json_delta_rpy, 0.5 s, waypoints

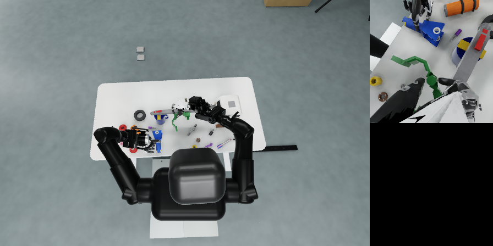R 438 72 169, -35 37 -86, 82 57 -9, 23, tips -17 121 198, -18 163 214, -29 117 165, -49 121 160, -70 124 156. L 296 189 32, 33 -66 -67, -6 70 -71, 35, tips 19 102 206, 21 167 209, 30 114 157, 51 119 153, 72 125 149. Camera 2 26 1207, 35 -1 -94, 0 -100 1

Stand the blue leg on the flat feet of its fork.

{"right": {"position": {"x": -0.2, "y": 0.0, "z": -0.2}, "grip": 0.29, "thumb": {"thumb_x": 0.0, "thumb_y": 0.8, "thumb_z": -0.3}, "index": {"index_x": 0.0, "index_y": -0.1, "index_z": 0.0}}, "left": {"position": {"x": -0.3, "y": 2.1, "z": -0.6}, "rotation": {"roll": 0.2, "pitch": 0.0, "yaw": 0.0}, "grip": 0.27, "thumb": {"thumb_x": 0.1, "thumb_y": 1.1, "thumb_z": 0.0}, "index": {"index_x": 0.1, "index_y": -1.3, "index_z": 0.0}, "middle": {"middle_x": 0.0, "middle_y": 0.0, "middle_z": -0.1}}}
